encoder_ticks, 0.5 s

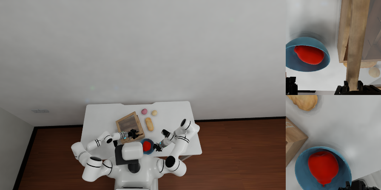R joints 69 70 -27 105 5 -3 -2, 186 -181 105, -6 31 -95, -48 -84 -24, 23. L joints -26 -93 139 96 -60 -30 -155, 316 -18 171, 29 -69 -66, 94 34 5, 24. Camera -99 -24 1523, 52 -3 -85, -2 -100 2
2837,2842,1741,3240,2103,2014,2023,23,1748,991,3632,3146,1367,1712,283,24

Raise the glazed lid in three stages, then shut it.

2837,2842,1741,3240,2103,2014,2023,23,1772,1041,3655,3161,1279,1792,358,0
